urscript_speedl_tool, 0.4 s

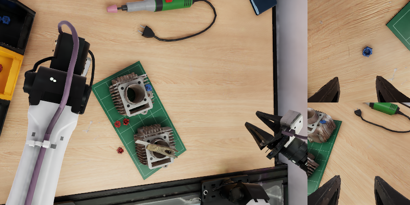R 460 494 -43, -49 64 59, 76 -1 65, 41. L -13 619 23, 3 100 -1, 95 -3 -31, 41. Camera 714, 33 94 1, 94 -33 0

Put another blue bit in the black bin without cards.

speedl(in_tool([0.000, 0.000, 0.000, 0.00, 0.00, 0.00]), a=5) # right
rq_move(139) # right
speedl(in_tool([-0.014, 0.022, 0.050, -0.01, -0.03, -0.01]), a=5) # left
rq_move(142) # left
